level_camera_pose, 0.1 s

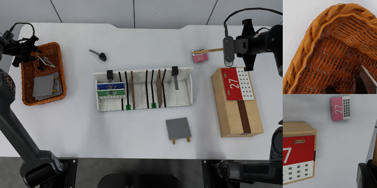R 334 591 409, -5 87 49, -12 -50 86, 16. L -479 800 513, 16 91 38, 64 -39 66, 34. Camera 877, 1 93 37, 100 -1 0
R584648352495587549488450586016 L380700378516591538564461566034

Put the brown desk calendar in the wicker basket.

R584648352495587549488450586000 L380695376517591538564461566035
